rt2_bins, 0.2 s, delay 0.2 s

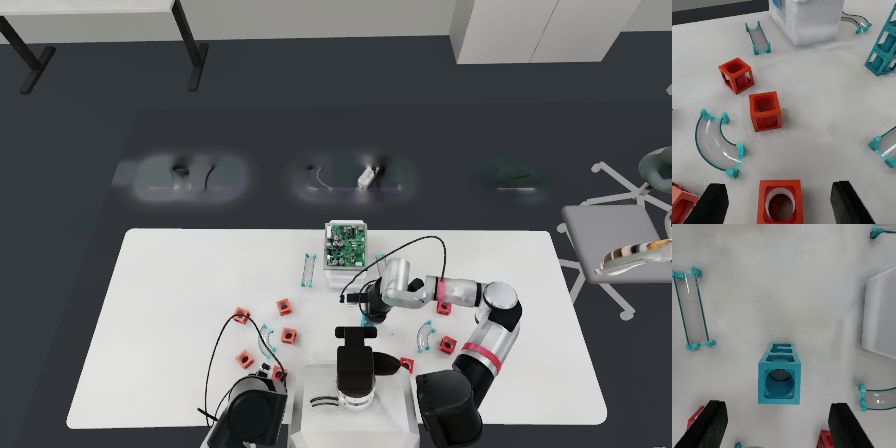R 311 -70 206, 1 25 -97, 100 -3 0, 66. L 127 248 117, 79 -31 -53, -37 -93 0, 66. Camera -89 17 1425, 51 2 -86, 0 -100 -2

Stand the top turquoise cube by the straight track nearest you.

0 127 128 118 128 128 128 56 128 128 128 128 128 128 57
